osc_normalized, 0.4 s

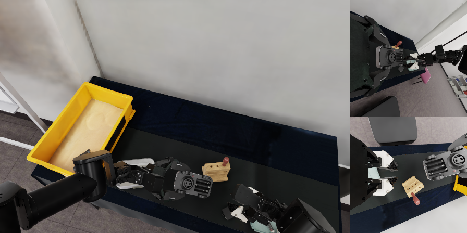R 481 -117 62, 27 34 -90, 96 -20 21, 30. L 452 61 194, 29 -79 -53, -90 -5 -43, 76. Camera 179 20 1058, 51 17 -84, 31 -95 0

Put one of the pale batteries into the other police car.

[-0.085, -0.386, -0.054, -0.020, 0.051, -0.441, 0.30, 0.000, 0.000, 0.000, 0.000, 0.000, 0.000, 0.14]
